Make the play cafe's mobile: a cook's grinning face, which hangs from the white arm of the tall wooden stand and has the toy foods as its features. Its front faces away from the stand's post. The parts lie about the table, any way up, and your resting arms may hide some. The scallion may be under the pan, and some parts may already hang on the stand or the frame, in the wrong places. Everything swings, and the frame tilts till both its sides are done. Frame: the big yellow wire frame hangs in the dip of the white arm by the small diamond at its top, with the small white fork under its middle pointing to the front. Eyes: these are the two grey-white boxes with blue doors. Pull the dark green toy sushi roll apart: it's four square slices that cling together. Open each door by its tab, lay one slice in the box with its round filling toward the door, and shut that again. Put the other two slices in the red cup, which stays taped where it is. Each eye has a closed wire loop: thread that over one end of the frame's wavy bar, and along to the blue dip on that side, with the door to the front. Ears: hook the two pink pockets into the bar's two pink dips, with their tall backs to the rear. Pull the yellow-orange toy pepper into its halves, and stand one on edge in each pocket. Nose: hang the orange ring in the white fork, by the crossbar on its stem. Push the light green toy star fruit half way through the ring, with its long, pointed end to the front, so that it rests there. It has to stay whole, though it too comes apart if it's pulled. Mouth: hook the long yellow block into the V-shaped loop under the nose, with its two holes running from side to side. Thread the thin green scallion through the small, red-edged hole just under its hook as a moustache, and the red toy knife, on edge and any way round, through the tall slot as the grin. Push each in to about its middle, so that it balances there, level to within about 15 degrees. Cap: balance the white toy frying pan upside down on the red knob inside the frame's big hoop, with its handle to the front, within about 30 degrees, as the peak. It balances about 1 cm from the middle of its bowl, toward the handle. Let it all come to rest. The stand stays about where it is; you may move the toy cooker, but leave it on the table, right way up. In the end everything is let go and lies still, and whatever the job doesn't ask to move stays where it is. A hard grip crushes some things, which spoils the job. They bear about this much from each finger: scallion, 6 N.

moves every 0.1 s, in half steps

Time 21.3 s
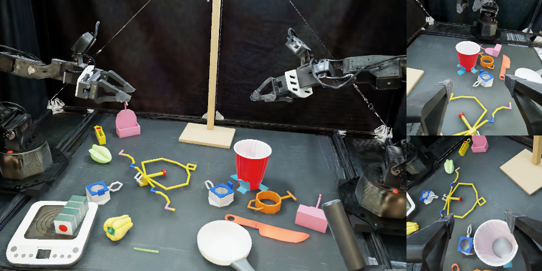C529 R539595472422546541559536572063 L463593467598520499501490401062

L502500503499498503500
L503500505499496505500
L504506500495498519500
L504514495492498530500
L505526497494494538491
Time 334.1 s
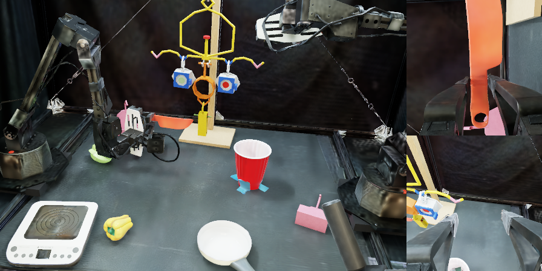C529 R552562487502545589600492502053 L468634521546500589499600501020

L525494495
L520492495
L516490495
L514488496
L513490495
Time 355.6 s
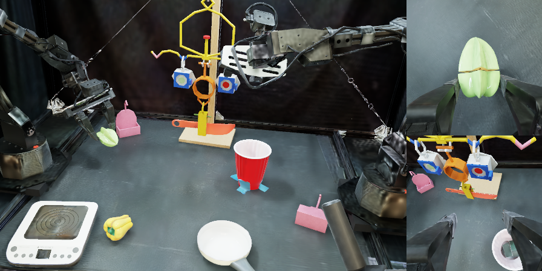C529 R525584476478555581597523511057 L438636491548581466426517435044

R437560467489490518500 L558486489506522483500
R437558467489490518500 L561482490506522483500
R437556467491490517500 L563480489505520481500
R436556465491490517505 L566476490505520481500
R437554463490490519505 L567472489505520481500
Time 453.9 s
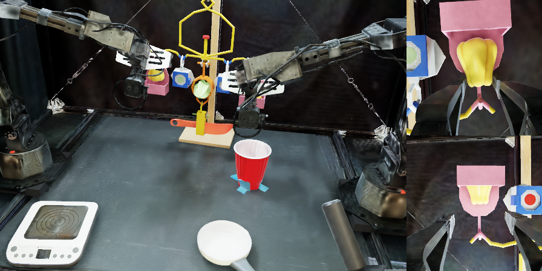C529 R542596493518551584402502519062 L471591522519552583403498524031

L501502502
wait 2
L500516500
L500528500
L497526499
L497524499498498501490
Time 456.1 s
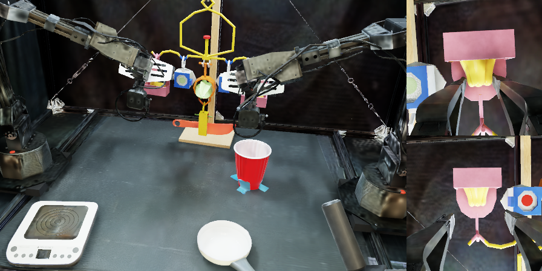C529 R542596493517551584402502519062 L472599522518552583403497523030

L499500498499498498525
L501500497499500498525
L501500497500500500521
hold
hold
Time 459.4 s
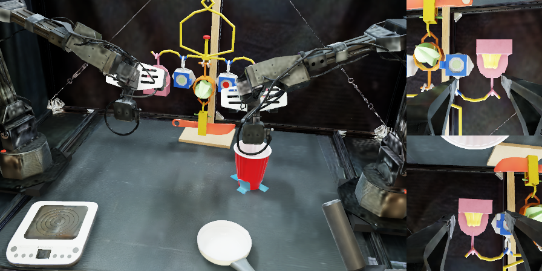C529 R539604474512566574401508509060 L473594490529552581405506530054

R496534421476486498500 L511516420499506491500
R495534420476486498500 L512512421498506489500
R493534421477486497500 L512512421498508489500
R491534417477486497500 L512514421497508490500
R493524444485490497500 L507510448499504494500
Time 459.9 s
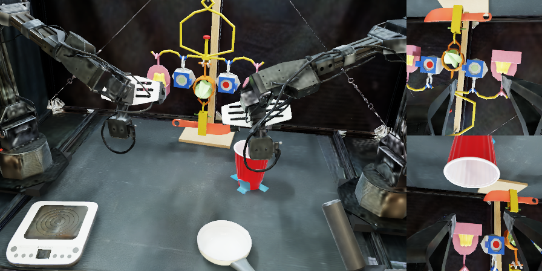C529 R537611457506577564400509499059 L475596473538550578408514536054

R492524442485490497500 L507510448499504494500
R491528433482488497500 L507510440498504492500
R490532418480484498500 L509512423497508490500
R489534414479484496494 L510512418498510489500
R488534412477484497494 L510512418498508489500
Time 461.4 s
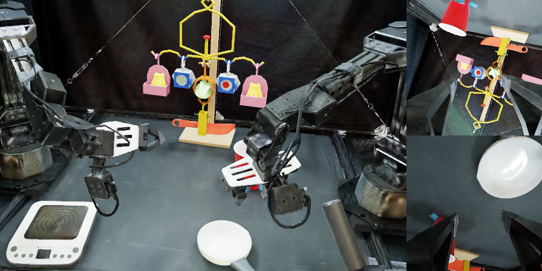C529 R533628407498597525407507464054 L480601425562545565421536550054

R495526408475486496500 L504502456495504491500
R496524410475488496500 L502502464496502493500
R497524416476490495500 L502500471496502493500
R499516438482492497500 L502498483497500495500
R499516450485494497500 L502498492
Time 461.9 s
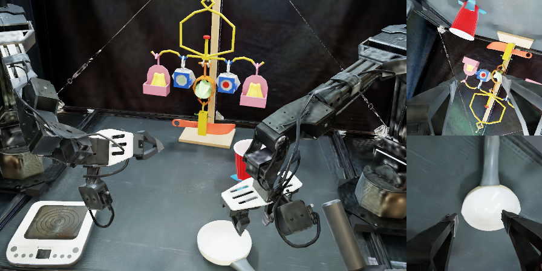C529 R533633392499599511410504456054 L480601418565544562424540551054

R497520455487496498500
R497520458487496498500
R499518462488496500500
R500514468490496499500
R501510474492498498500
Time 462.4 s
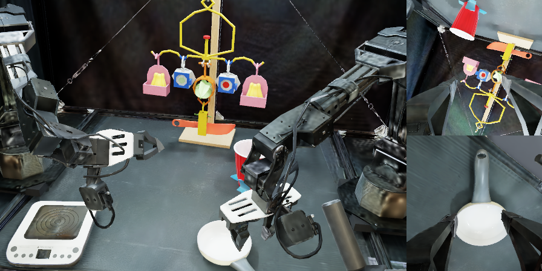C529 R532636386500600505412502453054 L480601418565544562424541550054

R500512477493498500500
R498512480494498501500
R499514482494498501500
R502518483
R505516485
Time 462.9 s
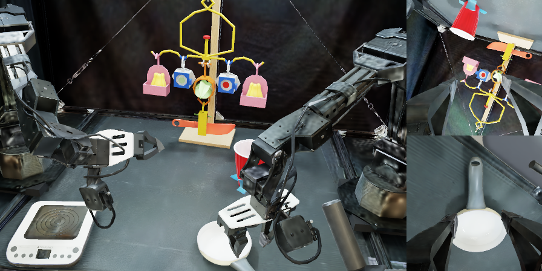C529 R531638384498600502412500452054 L481601418565544562424541550054

R508512491
R508508493
R509508495
R507508496
R509508495
R507506496
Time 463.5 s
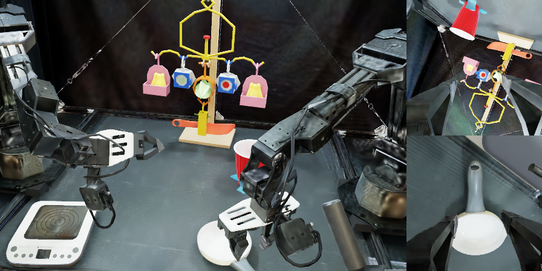C529 R531639383499600502412499452054 L481601418565544562424541550054

R506504499
R503502501
hold
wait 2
R499522503
R499542503
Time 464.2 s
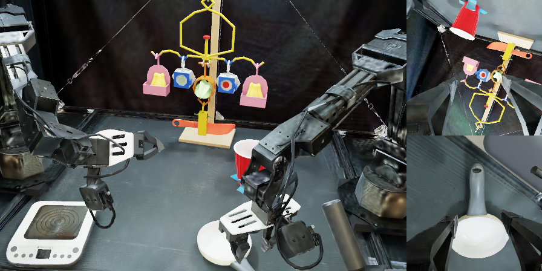C529 R532641383499600501412500452054 L481601418565544562424541550054

R498534501
R499532498
R498532501
R500530500
R498526501
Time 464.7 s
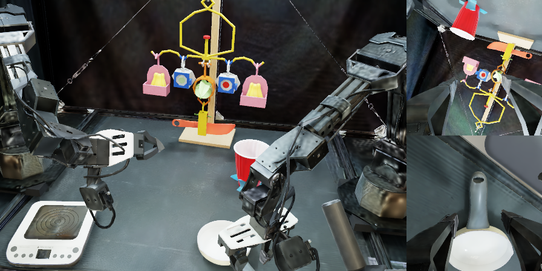C529 R532649383499600501412500452054 L481601418565544562424541550054

R498520501
R498520501
R499518503
R498516501
R499516503
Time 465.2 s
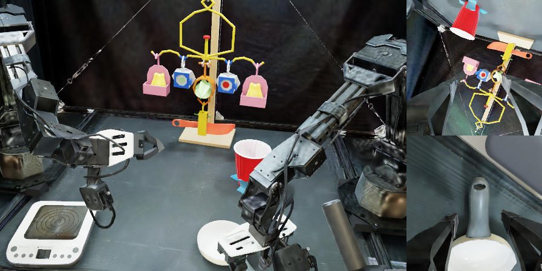C529 R532653382499600501412500452054 L481601418565544562424541550054

R497516502
R497510502
R499506503
hold
hold
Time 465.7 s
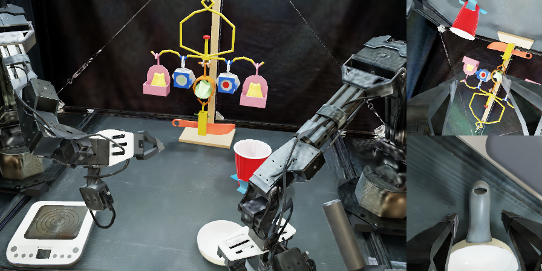C529 R532654383499600501412500452054 L481601418565544562424541550054

hold
R497498502
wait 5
R498498501500502500460
R497498499500502500460
R500500500500502500460
R500500500500500500477
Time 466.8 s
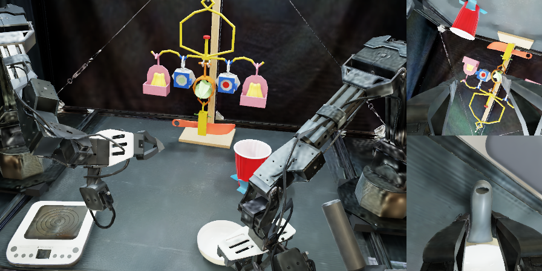C529 R532654383499600501412500452024 L481601418565544562424541550054

R497498499500500500477
R500500500500500500477
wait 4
R495470496499500503490 L499500498500500500493
R493440492498500504490 L500502500500500500493
R490438490496500505490
R485426497495504503490
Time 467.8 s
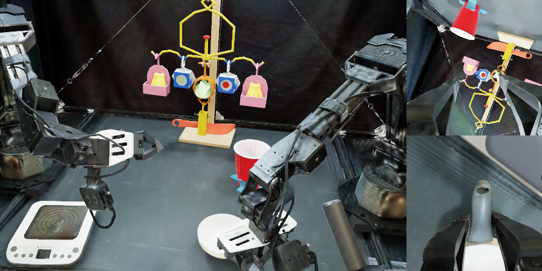C529 R532649383500600502412501453024 L481601418565544563424541550048

R485416506497508502490
R486426508497508502490
R481424518495516499490
R475422528494524494490
R474422531494526494490
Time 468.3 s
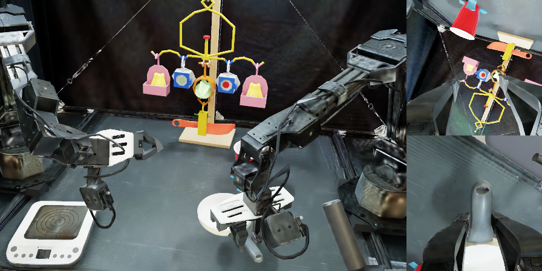C529 R529636387505600501407505462024 L481601418565544563424541550048

R470422536494530490490
R470424540492534486490
R469422546491538484490
R468428549488540484490
R479452531491526489490
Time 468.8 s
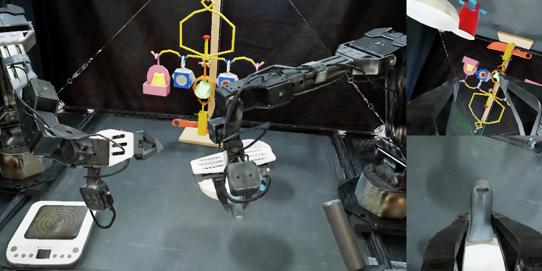C529 R524622396514599493402513487024 L481601418565544563424541550048

R475454528490526490490
R470446529487530489490
R476456523490522490490
R471456533488526491490
R467452531483530491490
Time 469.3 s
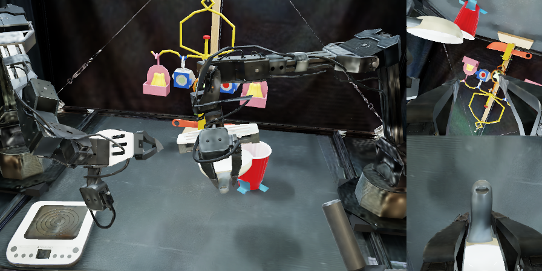C529 R519613402520596483402521505024 L481601418565544563424541550048

R459448540480534489490
R452452553478538490490
R455464561478536490490
R455474566477534488490
R470482543484522493490
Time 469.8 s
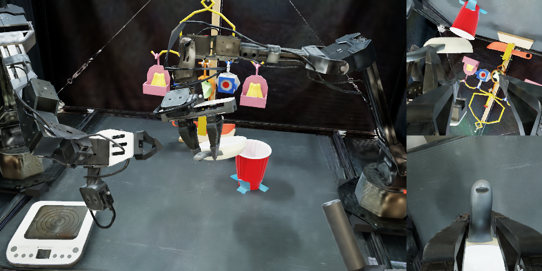C529 R509606415521591464410532528024 L481601418565544563424541550048

R471494545484520496490
R466502545482520497490
R465506551482520497490
R463514552483522498490
R467516535485520502490
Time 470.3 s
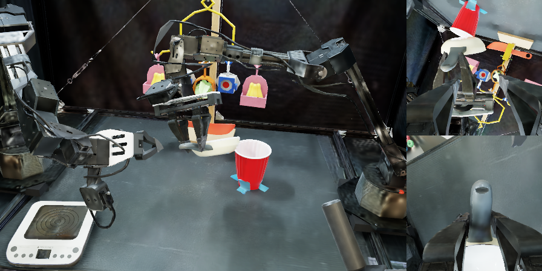C529 R503609425518585451416539538024 L481601418565544563424541550048

R469518523486518504490
R474514515488516503490
R483508507489510502490
R484506505492510502490
R484506500492512502490
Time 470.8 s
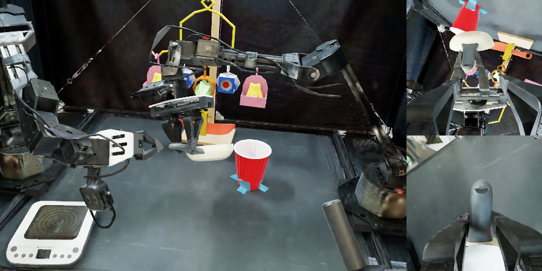C529 R498612428511582444419540543024 L481601418565544563424541550048

R485508497492512502490
R487508498491512501490
R490504499494508501490
R489504497493508500490
R489502493494510501490
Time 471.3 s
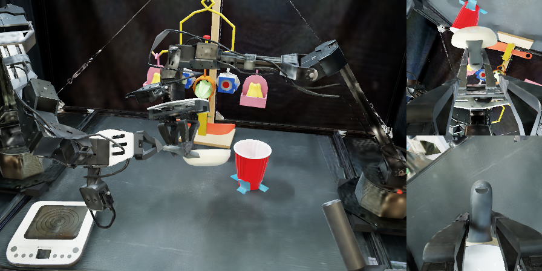C529 R495614428506580441422541548024 L481601418565544563424541550048

R492502493496508500490
R495498496497504502490
R499494498
R501494497
R502494499
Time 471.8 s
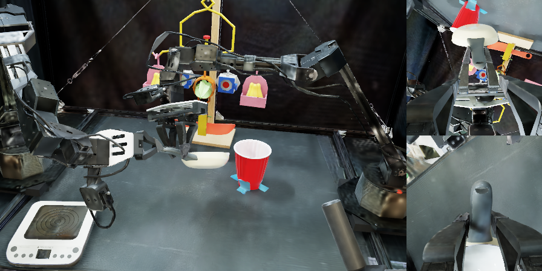C529 R494615428504580440423541549024 L481601418565544563424541550048

R501494497
R501494497
R500494500
R500494500
R500494500
R500494500
R500494500
R500494500
R500494500
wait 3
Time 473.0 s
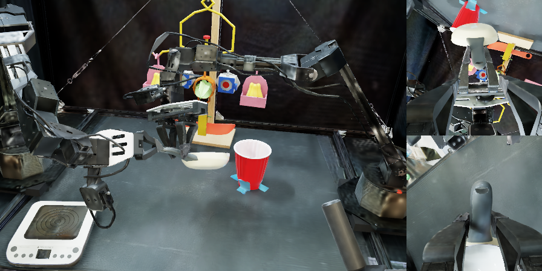C529 R494615428504579439424542549024 L481601418565544563424541550048

hold
hold
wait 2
L512508521
L524514537498502501500
L524512537
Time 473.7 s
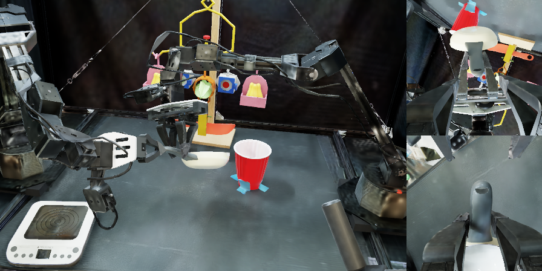C529 R494614428504579439424542549024 L482604421565544562424540551048

L524506537
L522504529
L518504527497500499500
L516504523
L516504519
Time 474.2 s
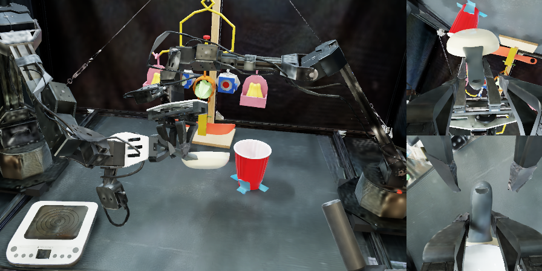C529 R494614428504579439424542549024 L486607425565545561424540552048

L514502517
L512504516
L511504515500498500500
L513504511
L516506507500500500500
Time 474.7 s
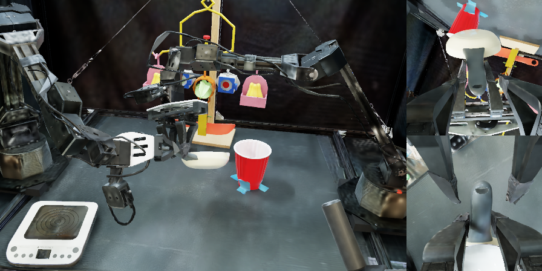C529 R494614428504579439423541549024 L489608427565545561424540551048

L513504506
L509500504
L505500504
L504500502
L504500502
L502500503
hold
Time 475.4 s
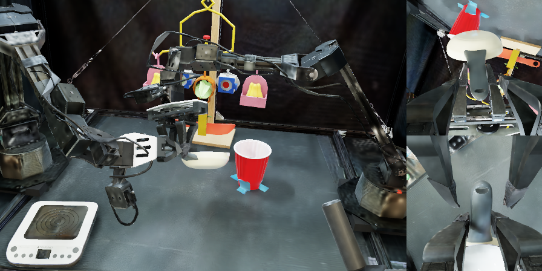C529 R494614428504579439423541549024 L490609428565545561424540551048

hold
hold
hold
L500500500500500500460
L502500499500500500460
L500500500500500500466
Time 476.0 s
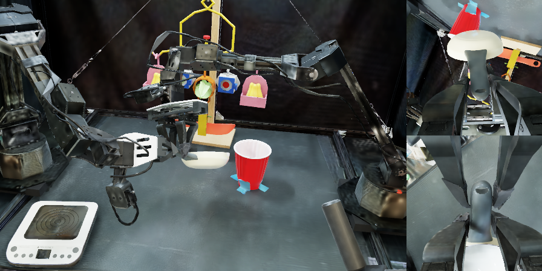C529 R494614428504579439423541549024 L490608428565545561424540551023

L500500500500500500478
L500500500500500500478
L500500500500500500478
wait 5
R500502500499502498520
R500502500499502498520
R500500500500500500517
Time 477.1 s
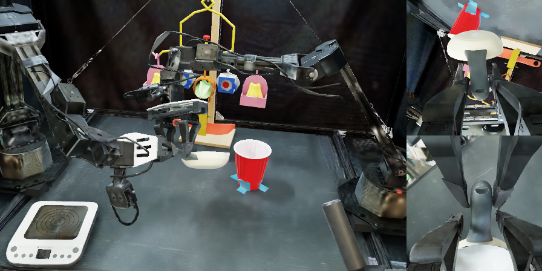C529 R494614428504579439424542549041 L490608428565545561424540551023

hold
hold
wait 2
R499482510
R495466524
R494452538
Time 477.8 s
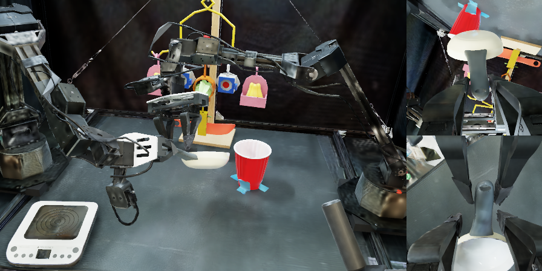C529 R494608429503580440423540549043 L490608428565545561424540551023

R495456547
R498472540
R498484533
R497500518
R498512508
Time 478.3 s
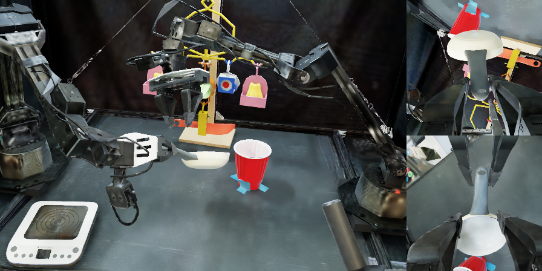C529 R494600436502580440423540549043 L490608428565545561424540551023

R497518502
R497518502
R497520502
R497520502
R497514502
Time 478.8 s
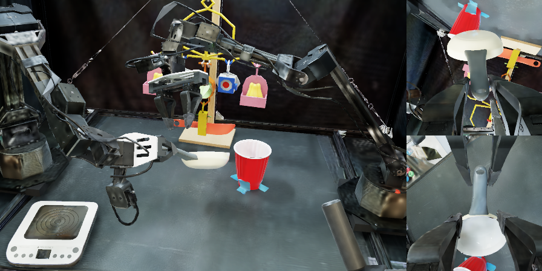C529 R493601436503579439423541549043 L490608428565545561424540551023

R498510501
R500504500
hold
hold
R522484487502500499500
R543468475503500498500
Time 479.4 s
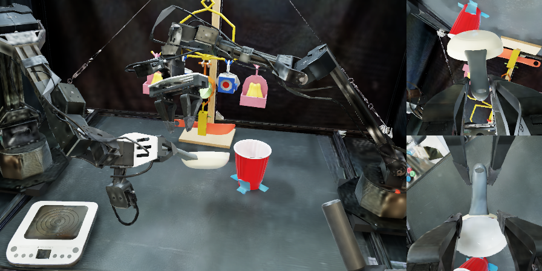C529 R495602436505579439425543550043 L490608428565545561424540551023

R547458470
R554448466505496504500
R563450461506496503500
R570446462506498503500
R552458470
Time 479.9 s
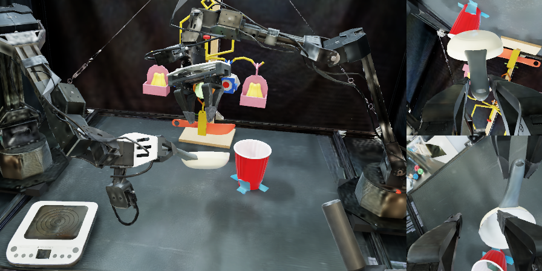C529 R506593431504581441425541551043 L490608428565545561424540551023

R553460472 L501494502496498493490
R561462469504498500500 L501486506493496488490
R570454466 L502480508491494484490
R552466470 L501484509493496488490
R553468472504498500500 L498482513493494483490
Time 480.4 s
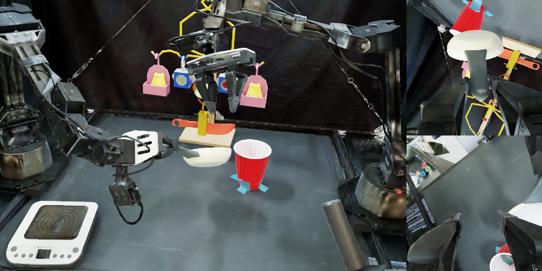C529 R517585426504582443424540552043 L491607428567543561426548547023

R561466469 L497478515490492478490
R572458465504498500500 L499476519489490474490
R556468472 L499480514492494482490
R557470474504498500500 L500478516491492480490
R560468472 L499478514489492477490
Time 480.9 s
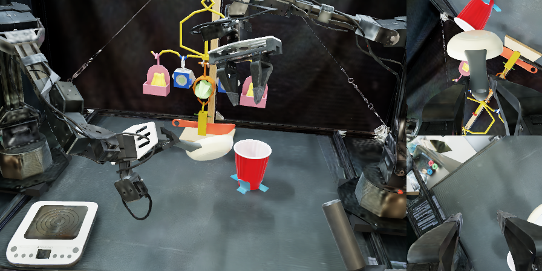C529 R529577421503583445425538553043 L491604430569537562432562539023

R570460466503500498500 L499474519488490472490
R552474474 L499480514492494482490
R552476474503498498500 L500478516490492478490
R558474473 L498474517486490471490
R554476473 L498474517489490474490
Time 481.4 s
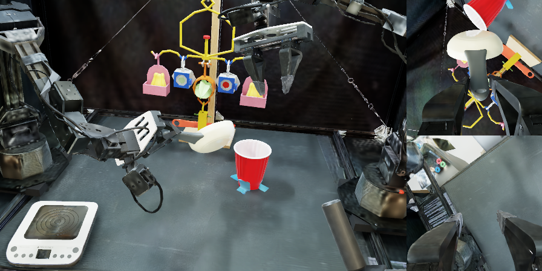C529 R540569415503584446425537555043 L491601433571530564442576529023

R544480479503500498500 L499472519487490470490
R533482485 L500468521484488465490
R522490490 L501470522482486462490
R512500493 L501472522484486461490
R504504495 L502468520483486459490
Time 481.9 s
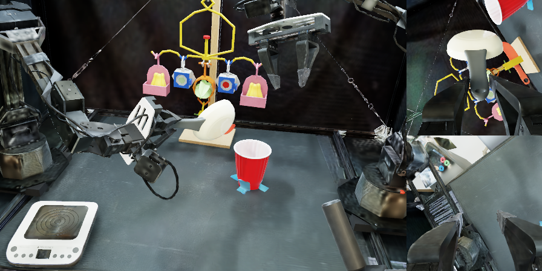C529 R545566414502585447426537556043 L492595436571520568463592513023

R504504495 L505466516480488458490
R504506495 L505466516480488458490
R504506495 L505466516480486458490
R502506496 L503466517482486457490
R501504497 L505468516482486457490
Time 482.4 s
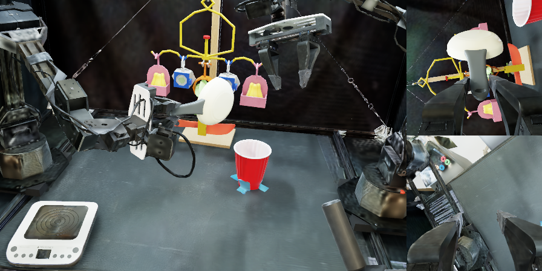C529 R546566413503585447425537555043 L492589440568508573492600496023

R500504500 L505468516482488457490
L506468515482488457490
L505468516482488457490
L504468514482486457490
L504466514482486457490
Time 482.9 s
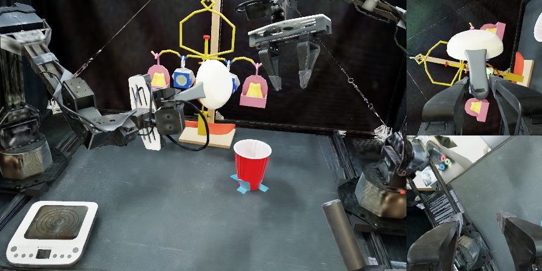C529 R546566413504585447425537555043 L493583443562499579525595482023

L504466514482488457490
L504468514482488457490
L504468514482488457490
L504466514482488457490
L504466514480488458490
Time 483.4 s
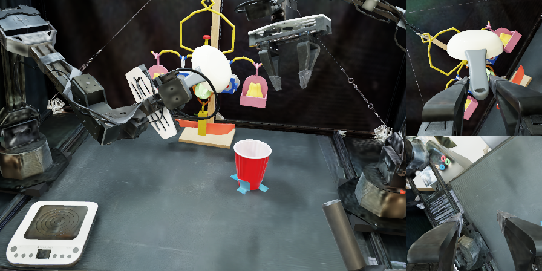C529 R546566413504585447425537555043 L494577446553493585554579473023

L501468513480486458490
L501468513480486458490
L501470513480486458490
L501472513480486458490
L500472512479486459490
